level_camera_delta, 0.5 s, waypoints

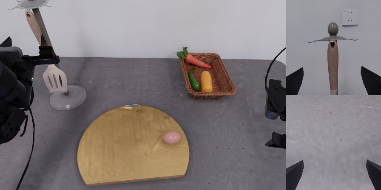R 339 449 319, -13 97 20, 39 -14 91, 88. L -302 276 477, -15 -25 96, 99 1 16, 79. Camera 622, 0 71 71, 100 0 0

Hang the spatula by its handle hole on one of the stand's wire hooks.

R500500500500500500500 L505493471486501498505
